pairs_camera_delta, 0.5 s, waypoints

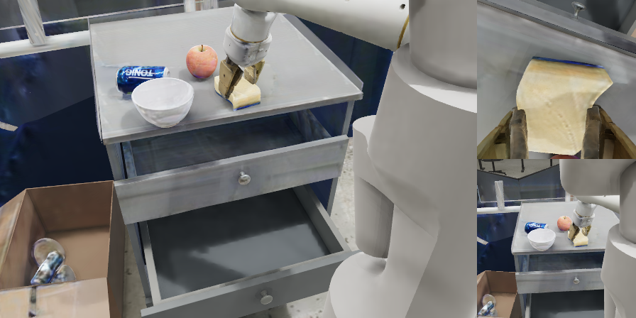R -4 -162 963, -15 61 78, -81 37 -45, 58. Camera 514, 0 -76 -64

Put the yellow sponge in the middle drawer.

position x=+4 y=-25 z=-37 rotation rx=+0.0 ry=-0.1 rz=+0.0 grip=-12
